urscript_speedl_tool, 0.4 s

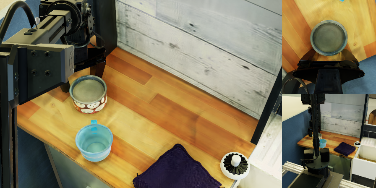R -111 572 484, -6 100 -3, -87 -7 -49, 48. Camera 595, 0 79 62, 100 0 0

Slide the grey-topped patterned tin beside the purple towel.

speedl(in_tool([0.101, -0.065, -0.003, 0.07, -0.01, -0.15]), a=5)
rq_move(0)
